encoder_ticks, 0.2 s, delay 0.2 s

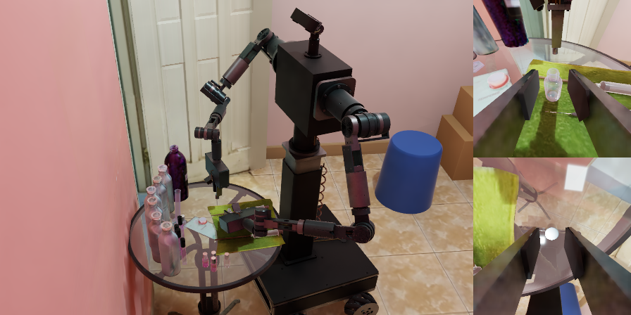R joints -41 101 29 -62 37 97 54, 401 6 37, 0 -1 -100, 9 -100 1, 27. L joints -95 -54 131 -101 -95 45 79, 397 166 46, 8 -91 -40, -100 -8 0, 32. Camera 864 1539 1303, -28 -78 -56, -94 34 0
1577,3195,2374,1342,2469,3147,2658,27,968,1429,3541,897,962,2564,2947,32

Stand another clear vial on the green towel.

1586,3188,2454,1305,2498,3196,2801,26,966,1473,3535,833,1008,2470,2819,30
